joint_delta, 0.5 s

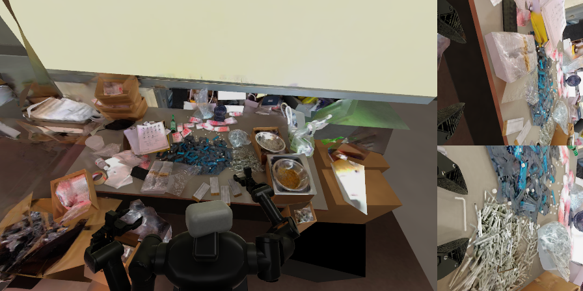R joints -28 -35 33 -86 -48 34 -9, 634 -219 17, 78 22 -59, 27 -96 0, 71. L joints 32 9 60 -141 2 46 -77, 275 438 164, 76 -32 -57, -40 -92 0, 92. Camera -102 -27 1261, 64 -2 -77, 0 -100 2

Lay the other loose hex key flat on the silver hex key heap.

R502509509526514479512501
